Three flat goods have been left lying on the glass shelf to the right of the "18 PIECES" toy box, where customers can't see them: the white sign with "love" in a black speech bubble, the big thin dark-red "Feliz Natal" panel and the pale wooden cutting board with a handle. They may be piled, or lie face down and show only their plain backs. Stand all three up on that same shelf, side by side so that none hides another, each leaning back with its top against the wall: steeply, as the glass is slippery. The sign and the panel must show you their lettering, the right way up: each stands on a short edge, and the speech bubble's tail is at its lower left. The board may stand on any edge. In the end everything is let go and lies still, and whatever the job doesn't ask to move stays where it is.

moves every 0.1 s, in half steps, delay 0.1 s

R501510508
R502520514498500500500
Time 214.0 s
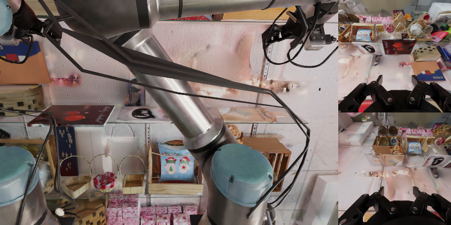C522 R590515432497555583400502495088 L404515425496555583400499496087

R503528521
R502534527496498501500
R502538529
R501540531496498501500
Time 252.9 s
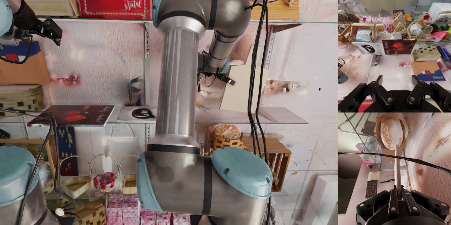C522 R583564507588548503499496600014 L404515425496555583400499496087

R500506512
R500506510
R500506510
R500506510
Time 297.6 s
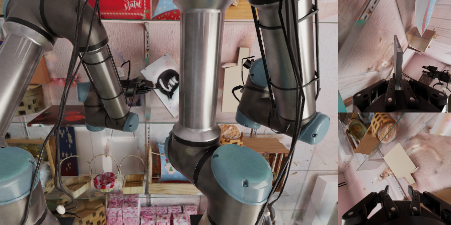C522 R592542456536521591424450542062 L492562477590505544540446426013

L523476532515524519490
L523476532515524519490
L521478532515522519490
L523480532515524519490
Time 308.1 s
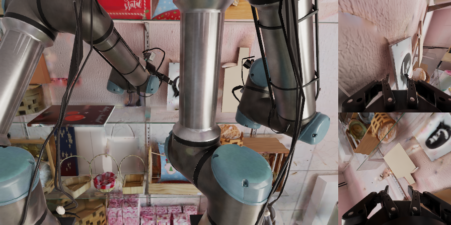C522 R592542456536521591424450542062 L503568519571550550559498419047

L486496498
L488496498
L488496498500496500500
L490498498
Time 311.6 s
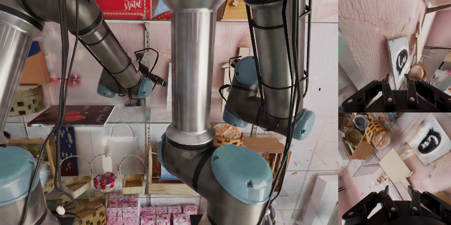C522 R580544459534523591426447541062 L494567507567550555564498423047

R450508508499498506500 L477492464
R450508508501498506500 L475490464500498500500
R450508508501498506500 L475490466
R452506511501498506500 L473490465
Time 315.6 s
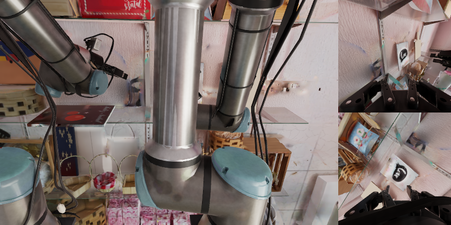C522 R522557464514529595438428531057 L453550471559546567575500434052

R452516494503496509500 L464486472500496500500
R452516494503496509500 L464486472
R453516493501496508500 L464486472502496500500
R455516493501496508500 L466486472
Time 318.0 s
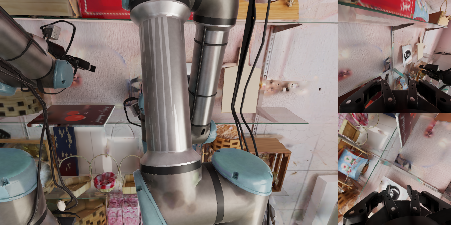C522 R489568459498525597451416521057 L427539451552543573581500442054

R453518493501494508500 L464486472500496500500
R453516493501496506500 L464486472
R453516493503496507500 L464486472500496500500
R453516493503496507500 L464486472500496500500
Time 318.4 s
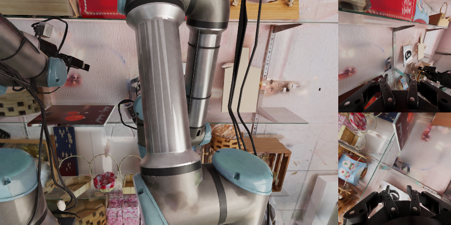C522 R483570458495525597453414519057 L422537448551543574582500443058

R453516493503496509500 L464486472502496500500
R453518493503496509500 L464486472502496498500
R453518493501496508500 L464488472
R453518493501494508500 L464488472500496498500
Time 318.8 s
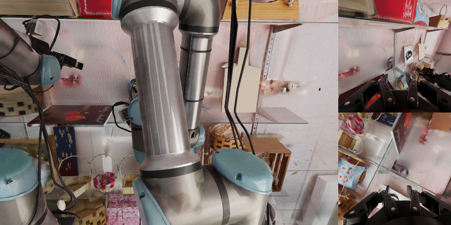C522 R478572457493523597455412518057 L418536445550543576583501445058

R455518493501494508500 L464488472
R455518493503494509500 L464486472500496500500
R455518493503494509500 L464486472
R455518493503496509500 L466486472500496500500
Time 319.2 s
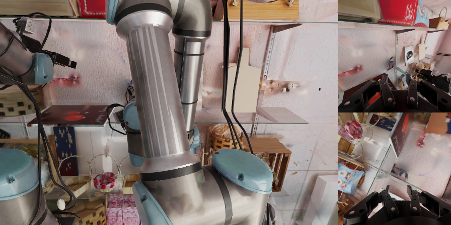C522 R472575456490522597458411516057 L413534441549542576584500446057

R454518495503496509500 L466484472502496500500
R454520495503496509500 L466484472502494500500
R452520494503496509500 L464484474
R453520493503494509500 L464484474
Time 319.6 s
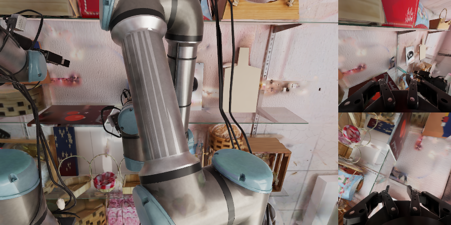C522 R467577456487521597461409514057 L409532438547542578585501448057

R453520493501494508500 L464486472500496498500
R455520493500494510500 L464484472
R455520493500494510500 L464484472500496498500
R455520493502496511500 L464484474
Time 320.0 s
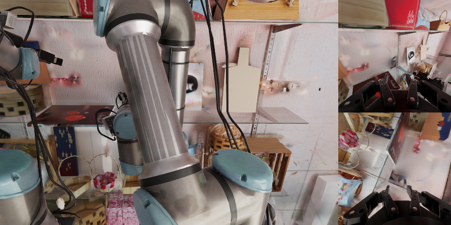C522 R461579455484520597464408513057 L405531434546541578586500449057

R455520493503496509500 L464484474502496500500
R455522493503496509500 L464484474
R455522493503494509500 L464484474502496500500
R455522493502494511500 L464484474
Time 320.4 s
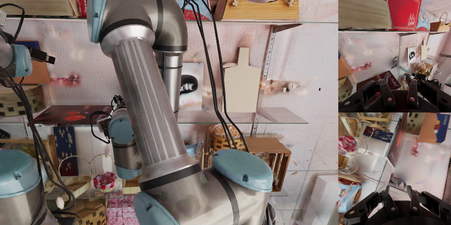C522 R456581454482518597467406511057 L400529431545541579587501450057

R454522495502494511500 L464484474500496498500
R454522495502494511500 L464484472500496498500
R454522495502494511500 L464482472
R457522493502494511500 L464484472502496500500
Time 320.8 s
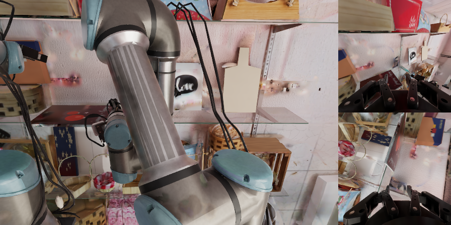C522 R450584454478516596471405510057 L396527428544541580588500452057

R457522493502494511500 L464482474
R457522493502494511500 L464484474502496500500
R457524493502494511500 L464484474
R455524493502494511500 L464484474500496498500
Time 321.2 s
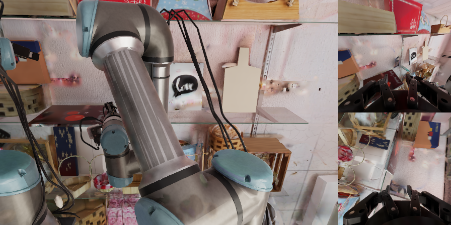C522 R445586453475514596475404508057 L392525424543540581588501453057

R455524493502494511500 L464484472500496498500
R454524495502494511500 L464482472500496498500
R454524495502494511500 L464482472502496500500
R456524495502496511500 L464482474502496500500
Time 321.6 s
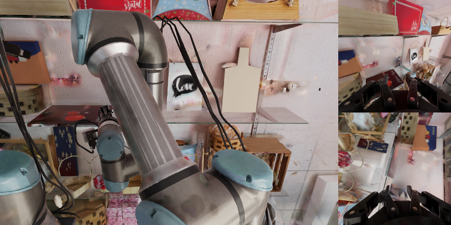C522 R440589452472512595479402506057 L387524421541540582589500455057

R457524493502496511495 L473488481
R457524493502494511495 L482492487
R457524493502494511495 L489494492
R457524493502494511490 L494496497
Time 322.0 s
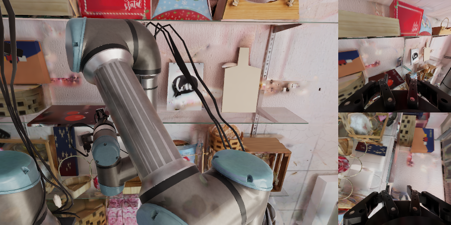C522 R434592452470510595483402505055 L384522418540539583590501456057

R457524493502494511500 L498498500
R455526493502494511500 L498498500
R455526493502494511500
R457526493502494511504
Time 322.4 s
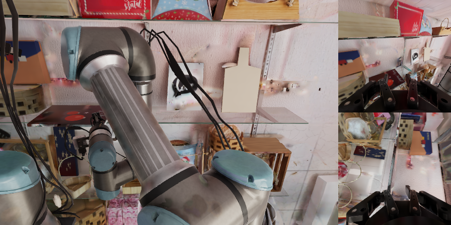C522 R429595451467508594487401504048 L383522418540539583590501456057

R456524495502494511500
R456524497502494511500
R456524497502494511500
R456524497500494510500
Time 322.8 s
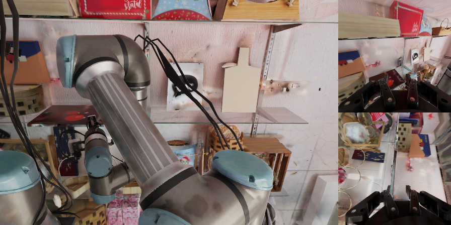C522 R424598450465505593492400502052 L383522418540539583590501456057

R458522497500494510500
R462520498501494508500
R464520498501496508500
R468518497501496506500
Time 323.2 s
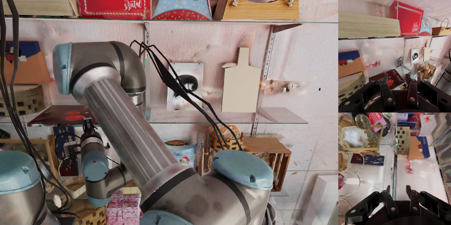C522 R419600450462503593496400502053 L383522418540539583590501456057

R472516498501496506500
R477512502501498504500
R481510507
R484508512
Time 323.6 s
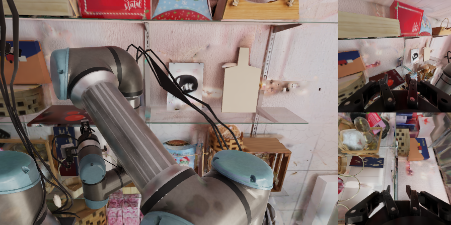C522 R415602450461502592498400501053 L383522418540539583590501456057

R486506514
R488506514500498502500
R490504513
R490504513
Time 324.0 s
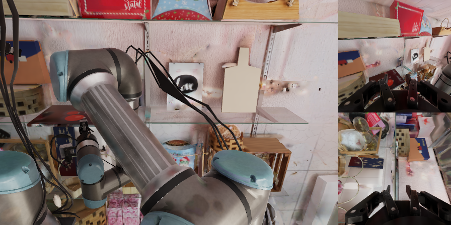C522 R414602452461501592499400501053 L383522418540539583590501456057

R492504511
R492504511
R494504509
R494504509
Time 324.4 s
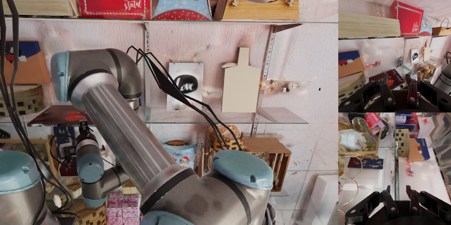C522 R413602453460501592499400501053 L383522418540539583590501456057

R495504507
R495504507
R495504507
R495504507
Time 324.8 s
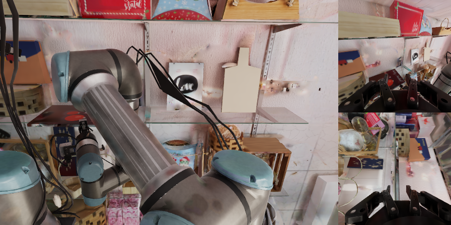C522 R412603454460501592499400501053 L383522418540539583590501456057

R495504507
R495504507
R497502508
R497502508
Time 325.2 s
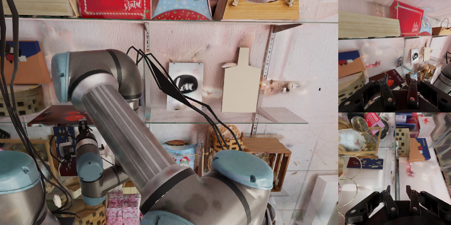C522 R411603455460501592499400501053 L383522418540539583590501456057

R497502508
R497502506
R497504504
R498504502
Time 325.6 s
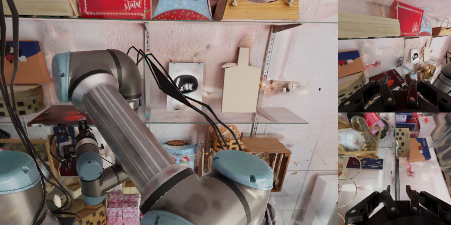C522 R411603455460501592499400501053 L383522418540539583590501456057

hold
hold
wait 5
R496498512502500502495
R491498521502500502495
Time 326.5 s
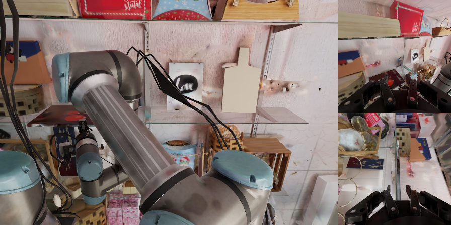C522 R411603456460501592499400501052 L383522418540539583590501456057

R490498527502500502495
R486498534502500500490
R486498538500500500495
R486498538
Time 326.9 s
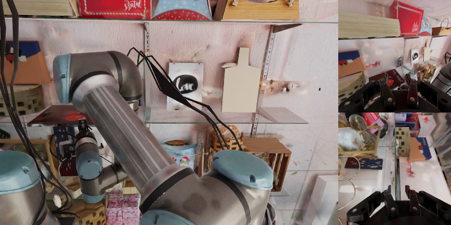C522 R409603459460500592500400500047 L383522418540539583590501456057

R486498536500500500492
R486498534
R487498532
R487500530
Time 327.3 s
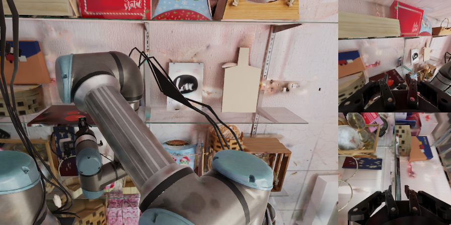C522 R408603463460500592500400500042 L383522418540539583590501456057

R490500523502500500460
R494500515502500500461
R497500508502500500461
R499500504500500500461
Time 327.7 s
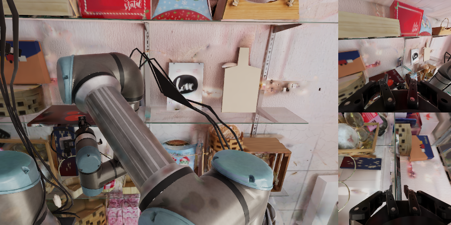C522 R406603466460500592500400500033 L383522418540539583590501456057

R502500502500500500473
R502500502500500500487
R502500502500500500493
R500498500500500500494
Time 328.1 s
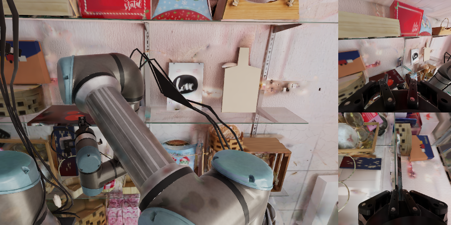C522 R406603466460500592500400500007 L383522418540539583590501456057

R500498500500500500494
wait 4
R501484496
R499468492
R500454488
R500444486
R500454488
R499466492
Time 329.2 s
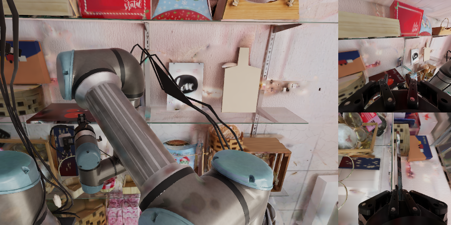C522 R406599465460500592500400500006 L383522418540539583590501456057

R499480494
R499488496
R500494498
R500496500
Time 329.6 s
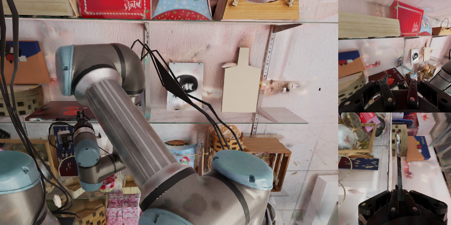C522 R406596464460500592500400500006 L383522418540539583590501456057

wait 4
R507494493502500498494
R516488486507502495494
R523482479509502493494
R528480474511502492494
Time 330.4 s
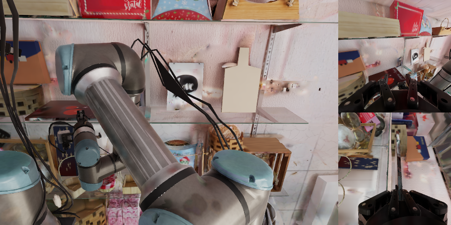C522 R407595463460499592500400499006 L383522418540539583590501456057

R531478472512502490494
R533478471512502490494
R533478471512502490494
R533478471512502490494
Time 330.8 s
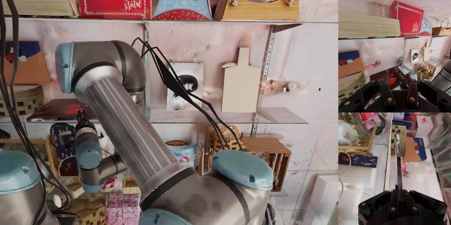C522 R411592460461496592496400494006 L383522418540539583590501456057

R535478471512502490494
R535478473512502490494
R535478473512500490494
R535476473514500490494
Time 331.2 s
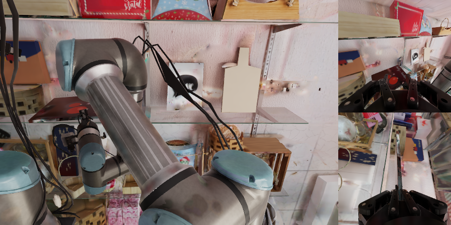C522 R415589457461493592491401489006 L383522418540539583590501456057

R533476471514500488494
R533476471514500488494
R533476471512502488494
R533478473512502490494
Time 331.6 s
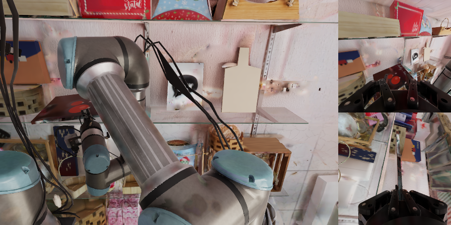C522 R419586453461490591487402483006 L383522418540539583590501456057

R549460461517498484494
R567442450522494477494
R577420447523486471494
R583406448521478467494
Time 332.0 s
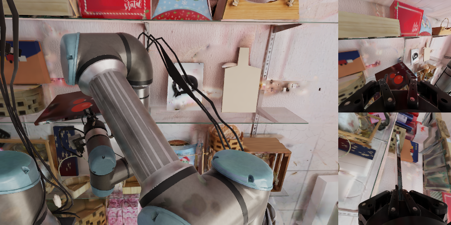C522 R424582449459486590481405477006 L383522418540539583590501456057

R575396461514468466494
R569390474505460466494
R559386487499454467494
R551386496495450467494
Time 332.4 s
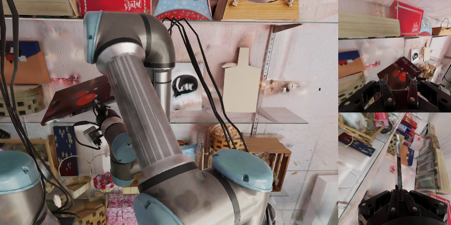C522 R433569445447487584471410467006 L383522418540539583590501456057

R544390501495448467494
R540394504495446467494
R531402509499448465494
R524408512505448466494
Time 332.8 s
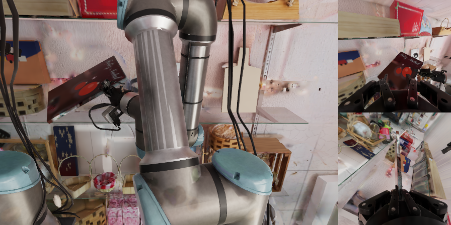C522 R438555445429497570466414462006 L383522418540539583590501456057

R514416516512450465494
R507420519517452466494
R498428524523452467494
R492434527527454468494
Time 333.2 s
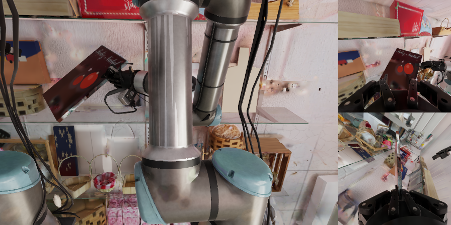C522 R440545447416506554463421451006 L383522418540539583590501456057

R485440530531454468494
R481444533535454469494
R480454535535458471494
R480460535534462475494
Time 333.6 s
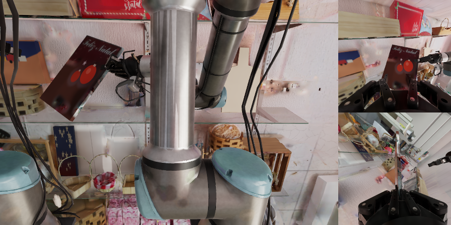C522 R439538451408513538463434435006 L383522418540539583590501456057

R483468534530466478494
R482476536527470480494
R484482538527472482494
R484488540527474484494
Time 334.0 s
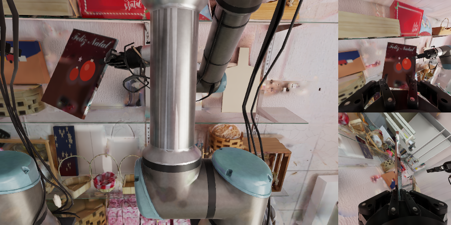C522 R436534455405518526468447422006 L383522418540539583590501456057

R485492534522478487494
R486496536520480489494
R486500536520480491494
R486502540520480491494
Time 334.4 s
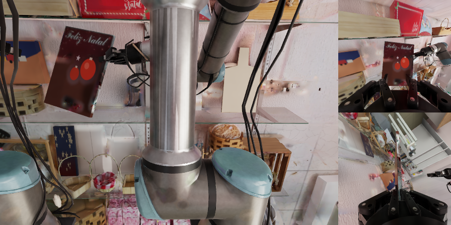C522 R435532460404522519473457414006 L383522418540539583590501456057

R485506544522480489494
R488506535517484493494
R488510537515486492494
R488512537515486494494
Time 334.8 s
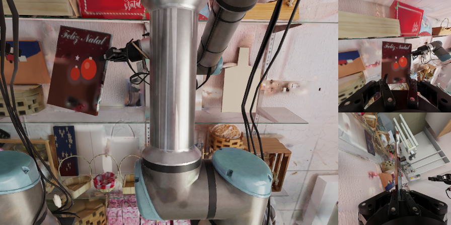C522 R433532465404524514478466408006 L383522418540539583590501456057

R488514541515486494494
R487516543517484495494
R487516545517484493494
R490514537515488494494
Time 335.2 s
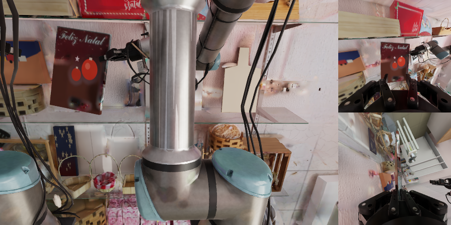C522 R432533469404526510483473405006 L383522418540539583590501456057

R490514537515488496494
R490516537515488496494
R490518541515488496494
R489520543515488496494
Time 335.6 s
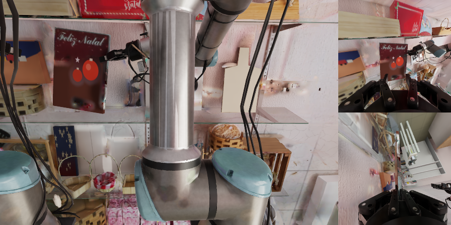C522 R431535474404528507488480403006 L383522418540539583590501456057

R489520545515486496494
R489522545515486494494
R489522545515486494494
R489522545517488495494
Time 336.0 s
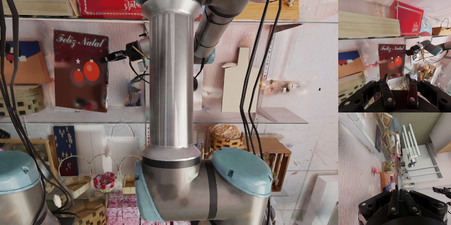C522 R429536479404529503493487401006 L383522418540539583590501456057

R489522545517488497494
R489522547517488497494
R489522547517486497494
R489522547517486497494
